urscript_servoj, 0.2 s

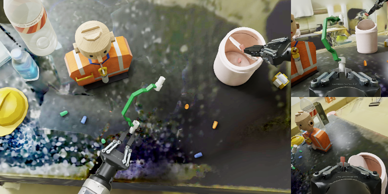R joints -26 22 -7 75 56 -32 -53, 558 -341 224, 45 67 -59, 64 -70 -32, 3. L joints 67 -54 11 -100 -14 -9 -4, 428 6 88, 76 -62 -20, -65 -75 -14, 15. Camera 160 19 1231, 30 -6 -95, -19 -98 0
servoj([-0.4510, 0.3906, -0.1303, 1.3124, 0.9797, -0.5499, -0.9222]) # right
rq_move(247) # right
servoj([1.1669, -0.9477, 0.1941, -1.7442, -0.2413, -0.1494, -0.0646]) # left
rq_move(219) # left

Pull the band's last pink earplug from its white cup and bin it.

servoj([-0.2007, 0.4945, -0.2593, 1.0382, 0.6923, -0.5302, -1.1598]) # right
rq_move(250) # right
rq_move(255) # left
